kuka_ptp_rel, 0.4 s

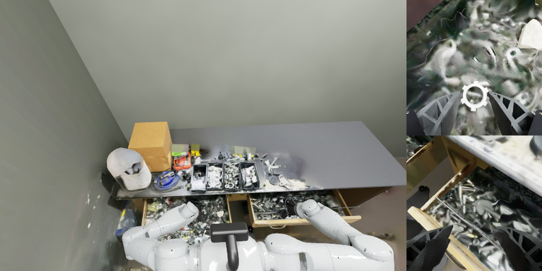R joints -57 14 12 -108 61 8 23, 290 -412 158, 39 31 -87, 62 -78 0, 63. L joints 59 -39 -14 -104 -51 42 7, 328 95 22, 26 -34 -91, -79 -62 1, 36. Camera -76 76 1334, 65 -1 -76, -4 -100 -2

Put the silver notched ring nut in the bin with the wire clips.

R: GRIP(62.9)
L: PTP_REL {A1 -0.22, A2 7.15, A3 -2.33, A4 -9.27, A5 -3.67, A6 2.77, A7 1.22}
L: GRIP(0.0)
